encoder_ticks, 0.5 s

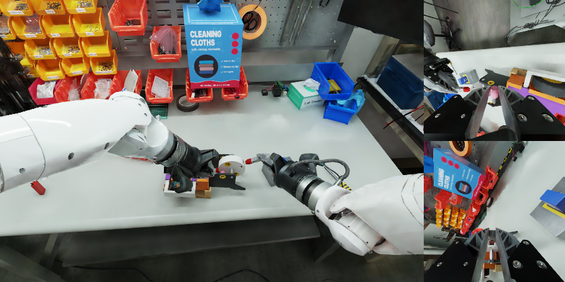R joints 60 -65 -101 -131 -155 -20 50, 499 -170 136, 87 39 -31, -9 -49 -87, 11. L joints 130 65 -125 -96 -3 -39 -13, 467 -18 139, 16 -51 -84, 15 86 -50, 14. Camera 96 17 658, 68 -8 -73, -12 -99 0
2728,1303,893,562,285,1822,2622,11,3525,2786,622,957,2015,1608,1904,14

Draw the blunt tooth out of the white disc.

2757,1321,841,585,264,1948,2603,0,3525,2786,622,957,2015,1608,1904,0
